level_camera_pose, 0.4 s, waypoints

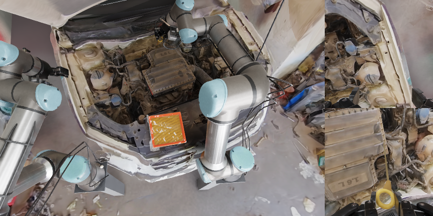R -13 688 886, -37 86 34, -93 -32 -21, 34. L -492 630 543, -5 88 47, -99 0 -10, 87. Camera 1046, 0 86 51, 100 0 0
R497672471463586534407468479034 L377657386495588547401500490087

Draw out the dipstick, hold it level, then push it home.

R535683456445582517418443512000
